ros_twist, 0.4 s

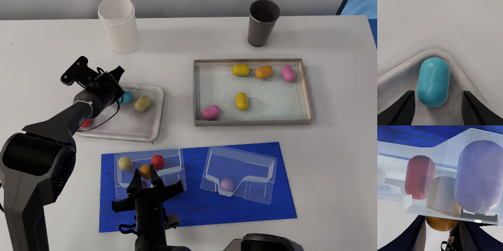R 245 112 76, 90 17 -40, -25 95 -17, 31. L 496 264 41, 47 34 -82, 74 -65 15, 45. Camera 9 1 855, 42 1 -91, 0 -100 -1

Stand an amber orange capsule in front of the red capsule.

right_twist: {linear: {x: 0.000, y: -0.001, z: -0.001}, angular: {x: 0.00, y: 0.00, z: 0.00}}
right_gripper: {position: 0.029}
left_twist: {linear: {x: -0.001, y: -0.003, z: -0.012}, angular: {x: 0.02, y: 0.00, z: -0.03}}
left_gripper: {position: 0.045}
